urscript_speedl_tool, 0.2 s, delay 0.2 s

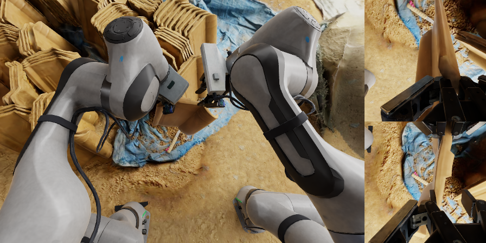R 61 554 260, -50 87 -6, -12 0 99, 42. L -36 575 249, 18 98 3, -13 -1 99, 9. Camera 1015, 0 95 30, 100 0 0

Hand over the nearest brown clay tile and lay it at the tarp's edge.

speedl(in_tool([0.000, 0.000, 0.000, 0.00, 0.00, 0.00]), a=5) # right
rq_move(132) # right
speedl(in_tool([0.000, 0.000, 0.000, 0.00, 0.00, 0.00]), a=5) # left
rq_move(254) # left
